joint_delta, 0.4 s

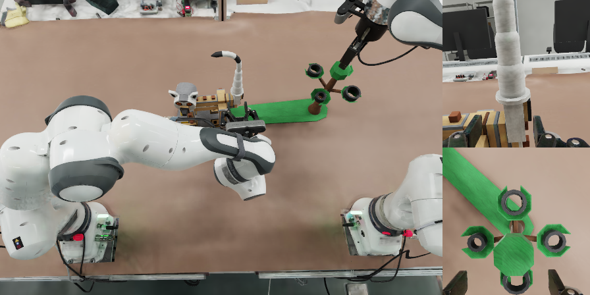R joints 82 -32 -56 -124 -26 104 -10, 454 -389 346, 0 1 -100, 76 -65 -1, 86. L joints -66 37 -15 -107 95 91 -138, 383 -38 187, 98 9 -18, 8 -99 -6, 57. Camera -94 18 1032, 35 1 -94, -1 -100 -1

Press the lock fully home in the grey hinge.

R508509482487495523497501 L504507510506517510502499
